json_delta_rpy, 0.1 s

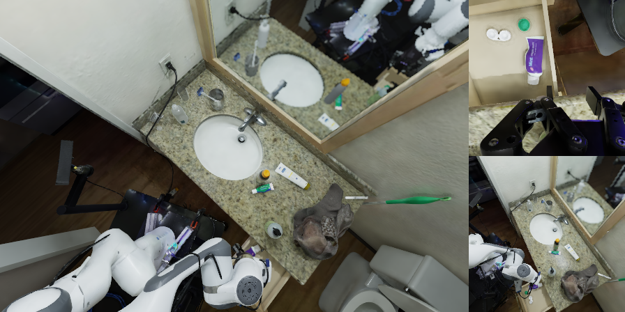R 411 124 97, 1 1 -100, -86 51 0, 50. Camera 293 329 1001, -8 22 -97, 94 34 0

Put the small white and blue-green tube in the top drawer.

{"arm": {"position": {"x": 1.8, "y": 10.6, "z": 4.0}, "rotation": {"roll": 0.0, "pitch": -0.9, "yaw": -1.1}}}
